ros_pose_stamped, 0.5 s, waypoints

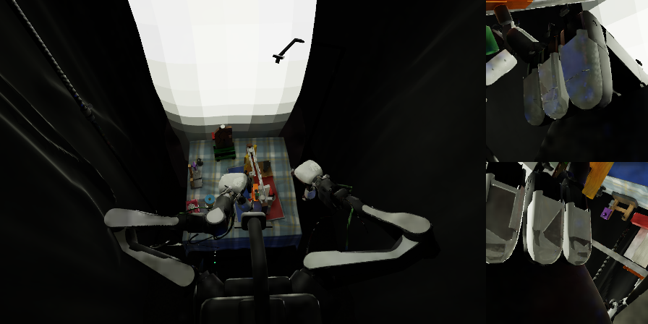R 381 -226 125, -5 46 -89, -93 -33 -12, 84, tips 37 131 72, 41 20 87, 26 79 3, 39 82 -12, 57 74 -22. L 282 -4 236, -1 -71 -71, 100 -2 0, 38, tips 22 -104 81, 24 -45 86, 19 -76 14, 35 -76 4, 52 -75 -7. Camera -126 46 1162, 52 -3 -85, -4 -100 1
right_pose: {position: {x: 0.3805, y: -0.2264, z: 0.1253}, orientation: {x: -0.802, y: 0.547, z: 0.153, w: 0.182}}
right_gripper: {position: 0.0839}
right_thumb: {thumb_x: 0.0369, thumb_y: 0.1305, thumb_z: 0.0721}
right_index: {index_x: 0.0412, index_y: 0.0200, index_z: 0.0872}
right_middle: {middle_x: 0.0258, middle_y: 0.0794, middle_z: 0.0034}
right_ring: {ring_x: 0.0391, ring_y: 0.0819, ring_z: -0.0121}
right_little: {little_x: 0.0567, little_y: 0.0736, little_z: -0.0216}
left_pose: {position: {x: 0.2822, y: -0.0044, z: 0.2363}, orientation: {x: 0.661, y: 0.645, z: -0.273, w: 0.269}}
left_gripper: {position: 0.0378}
left_thumb: {thumb_x: 0.0223, thumb_y: -0.1043, thumb_z: 0.0814}
left_index: {index_x: 0.0236, index_y: -0.0450, index_z: 0.0865}
left_middle: {middle_x: 0.0188, middle_y: -0.0761, middle_z: 0.0144}
left_ring: {ring_x: 0.0351, ring_y: -0.0755, ring_z: 0.0036}
left_little: {little_x: 0.0518, little_y: -0.0749, little_z: -0.0070}

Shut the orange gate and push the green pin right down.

right_pose: {position: {x: 0.3807, y: -0.2263, z: 0.1254}, orientation: {x: -0.803, y: 0.547, z: 0.153, w: 0.182}}
right_gripper: {position: 0.0880}
right_thumb: {thumb_x: 0.0370, thumb_y: 0.1298, thumb_z: 0.0722}
left_pose: {position: {x: 0.2951, y: -0.0273, z: 0.2296}, orientation: {x: 0.658, y: 0.648, z: -0.273, w: 0.269}}
left_gripper: {position: 0.0438}
left_thumb: {thumb_x: 0.0224, thumb_y: -0.1036, thumb_z: 0.0813}
left_index: {index_x: 0.0236, index_y: -0.0457, index_z: 0.0862}
